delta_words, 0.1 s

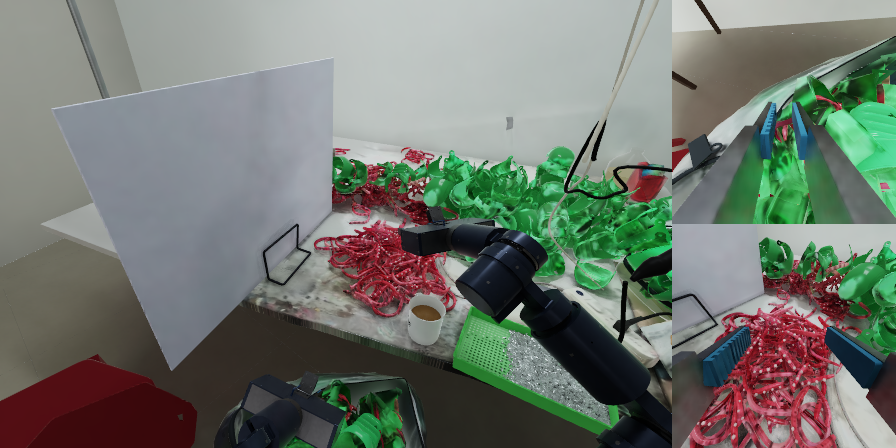R 184 402 622, -24 44 87, 96 -1 27, 69. L -48 639 374, 20 72 66, 92 10 -39, 15. Base. Camera 557, 0 53 85, 100 1 0

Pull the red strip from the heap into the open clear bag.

R right 0 open 1 L left 6 up 46 away 1 tipaway 0 open 29 B500500500
